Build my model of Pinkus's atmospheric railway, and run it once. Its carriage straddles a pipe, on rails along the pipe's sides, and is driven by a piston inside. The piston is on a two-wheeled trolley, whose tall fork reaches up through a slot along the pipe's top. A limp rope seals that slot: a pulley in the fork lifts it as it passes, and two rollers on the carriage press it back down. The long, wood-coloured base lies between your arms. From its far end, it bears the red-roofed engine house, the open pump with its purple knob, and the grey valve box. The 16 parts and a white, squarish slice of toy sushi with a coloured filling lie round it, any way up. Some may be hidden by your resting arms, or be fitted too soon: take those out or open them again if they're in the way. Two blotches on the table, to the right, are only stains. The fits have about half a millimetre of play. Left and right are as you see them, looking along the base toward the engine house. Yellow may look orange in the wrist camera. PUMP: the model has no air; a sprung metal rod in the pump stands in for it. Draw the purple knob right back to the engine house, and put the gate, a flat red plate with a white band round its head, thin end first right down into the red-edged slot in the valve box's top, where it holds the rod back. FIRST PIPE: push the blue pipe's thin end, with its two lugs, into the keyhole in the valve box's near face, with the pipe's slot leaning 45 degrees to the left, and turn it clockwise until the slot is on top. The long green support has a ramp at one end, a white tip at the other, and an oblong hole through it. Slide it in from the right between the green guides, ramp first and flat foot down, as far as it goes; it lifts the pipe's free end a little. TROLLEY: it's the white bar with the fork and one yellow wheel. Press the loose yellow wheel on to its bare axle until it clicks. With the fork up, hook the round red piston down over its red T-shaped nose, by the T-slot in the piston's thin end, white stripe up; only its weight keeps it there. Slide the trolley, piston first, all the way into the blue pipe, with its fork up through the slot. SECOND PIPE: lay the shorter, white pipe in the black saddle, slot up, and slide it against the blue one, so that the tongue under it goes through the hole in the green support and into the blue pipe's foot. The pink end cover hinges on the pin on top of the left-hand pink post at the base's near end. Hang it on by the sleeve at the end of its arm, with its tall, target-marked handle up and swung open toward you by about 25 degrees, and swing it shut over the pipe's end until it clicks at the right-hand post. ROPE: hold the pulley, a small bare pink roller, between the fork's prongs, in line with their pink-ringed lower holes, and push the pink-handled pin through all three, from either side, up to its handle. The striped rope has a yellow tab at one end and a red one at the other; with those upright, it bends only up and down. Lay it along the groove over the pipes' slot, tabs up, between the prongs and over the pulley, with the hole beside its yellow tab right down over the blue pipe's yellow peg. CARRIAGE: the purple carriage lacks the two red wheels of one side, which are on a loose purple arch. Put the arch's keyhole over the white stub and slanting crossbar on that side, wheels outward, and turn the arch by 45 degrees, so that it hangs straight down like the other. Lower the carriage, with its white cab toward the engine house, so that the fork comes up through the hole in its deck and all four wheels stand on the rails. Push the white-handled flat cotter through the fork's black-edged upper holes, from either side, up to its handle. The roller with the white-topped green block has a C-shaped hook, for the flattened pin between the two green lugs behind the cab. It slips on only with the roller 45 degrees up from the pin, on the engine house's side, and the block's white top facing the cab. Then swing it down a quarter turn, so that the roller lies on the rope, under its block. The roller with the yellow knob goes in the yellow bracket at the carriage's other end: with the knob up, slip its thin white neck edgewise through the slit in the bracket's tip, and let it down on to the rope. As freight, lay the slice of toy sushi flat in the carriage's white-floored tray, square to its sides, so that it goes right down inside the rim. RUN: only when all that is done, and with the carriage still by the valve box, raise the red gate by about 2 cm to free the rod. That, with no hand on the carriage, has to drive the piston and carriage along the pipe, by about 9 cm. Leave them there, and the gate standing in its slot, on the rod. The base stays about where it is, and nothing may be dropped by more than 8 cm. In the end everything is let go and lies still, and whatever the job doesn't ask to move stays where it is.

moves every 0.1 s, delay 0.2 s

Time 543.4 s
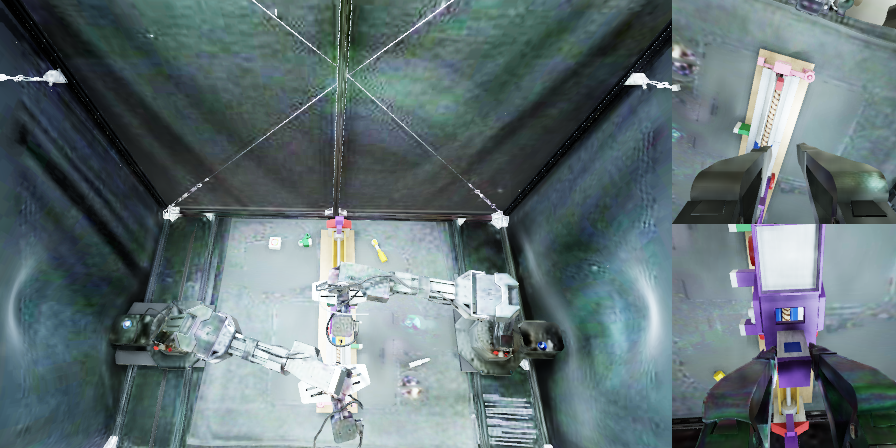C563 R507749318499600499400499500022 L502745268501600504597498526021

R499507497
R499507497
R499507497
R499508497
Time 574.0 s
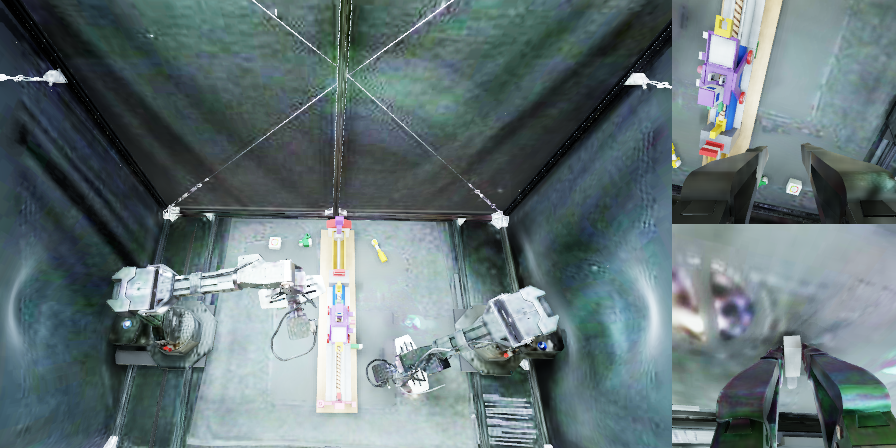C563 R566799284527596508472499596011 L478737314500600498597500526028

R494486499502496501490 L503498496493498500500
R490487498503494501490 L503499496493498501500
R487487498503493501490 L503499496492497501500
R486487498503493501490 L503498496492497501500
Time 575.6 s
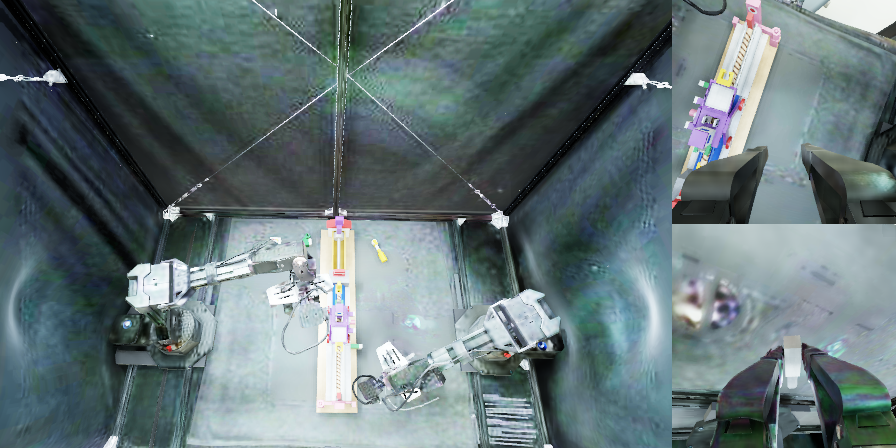C563 R551784282519594528448485584011 L481736306496593464594515530028

R484489498505492501490 L503497495491497500500
R487490498504493501490 L503497496493498500500
R487491498504493501490 L503497495493498501500
R486490498504492501490 L503497495492498501500
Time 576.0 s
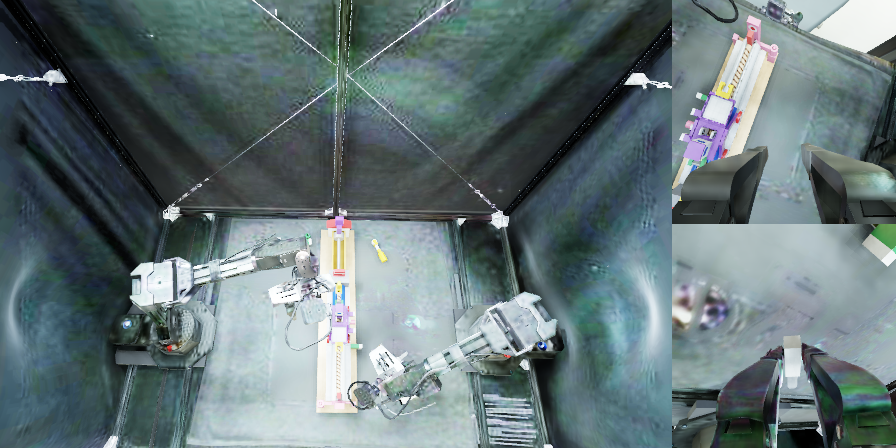C563 R546781282516593534442481579011 L482736304497589455593519531028

R485489497504492501490 L503497495491497501500
R485488497504492501490 L503497495491497500500
R485488497504492502490 L504497495491497501500
R487490498504493502490 L502498495492498501500
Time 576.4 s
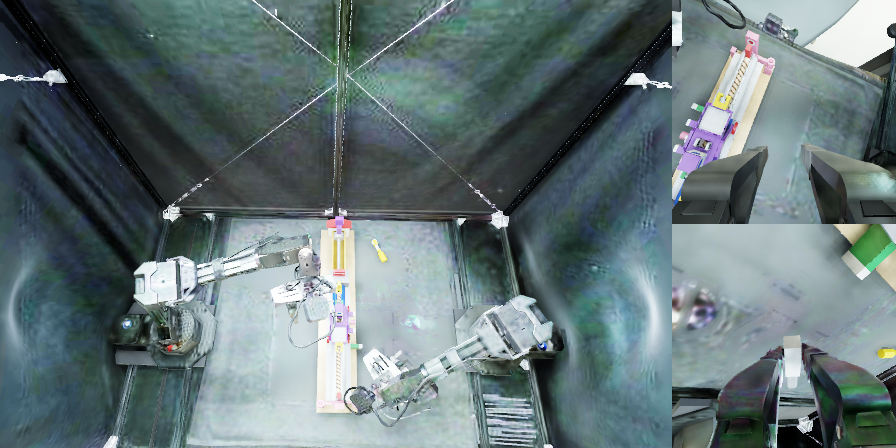C563 R541778282513591540435478573011 L483735302496585447592523531028

R487490498504493501490 L502499496492498501500
R486489497504493501490 L502498495492498501500
R485488497504493501490 L502499494491498501500
R484488497504492502490 L502499494491498502500
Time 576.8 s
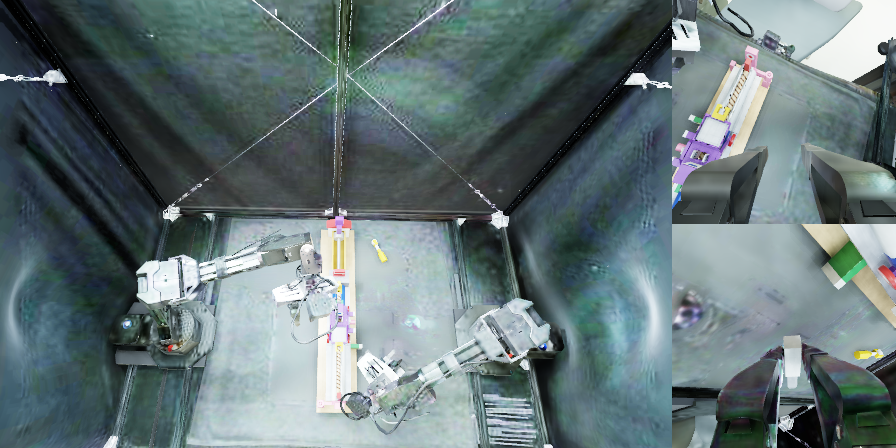C563 R537775281509589545430474566011 L484734300497580440591526531028

R485488498504492502490 L502499494491497502500
R487489498503493502490 L501500495492498502500
R487489497504493502490 L502499495492498501500
R485488497504493501490 L502500495491498501500
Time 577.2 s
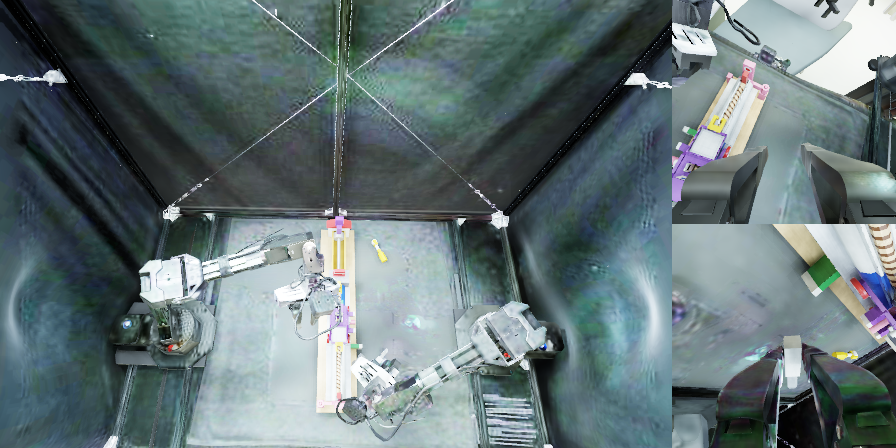C563 R532772281504587549425471559011 L485734297497574433590531530028

R484487497504493501490 L502499494491497501500
R485487497504492502490 L503499495491497501500
R485487497505492502490 L503498494491497501500
R487488497504493502490 L502499495492498502500
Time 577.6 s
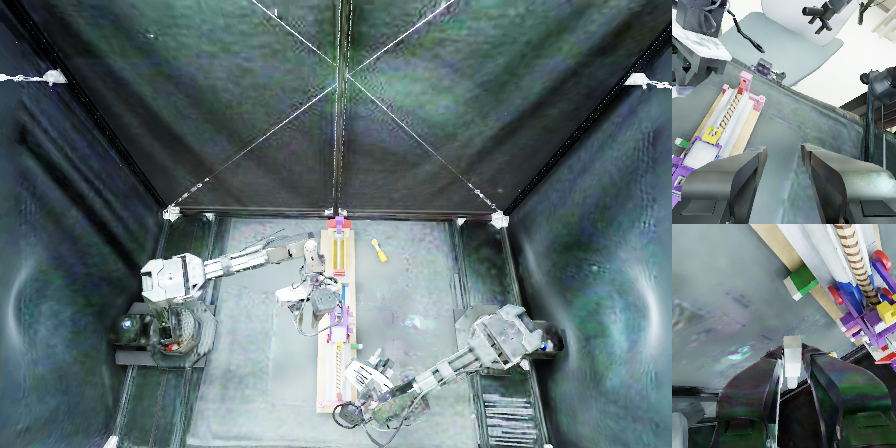C563 R527769280500585553420468551011 L486734295497568427590534528028

R486488497504494502490 L502499496492498502500
R486488497504493502490 L502499496491498502500
R485487497504492502490 L502498495490497501500
R485486496504492502490 L502498495490497501500
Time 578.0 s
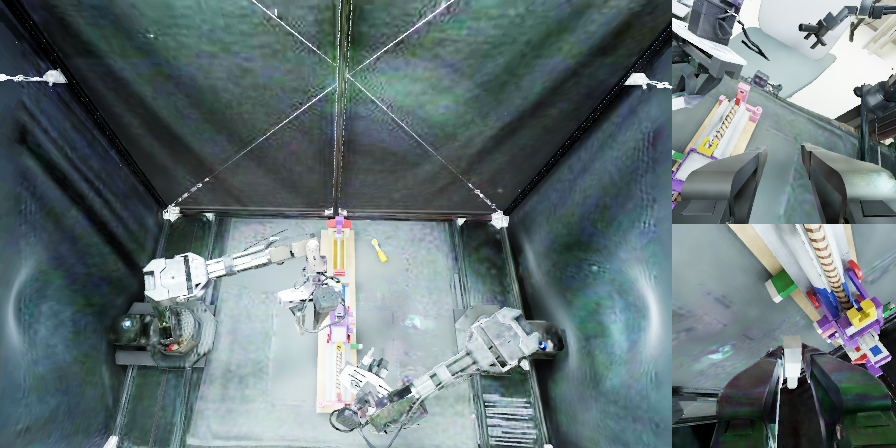C563 R523766280495582557417465543011 L487733293497562421589538527028

R484486497504492502490 L503498494490497501500
R487487497504494502490 L502499495492498501500
R487487498504494502490 L502499498495498501500
R486487496504493502490 L501499500497499500500
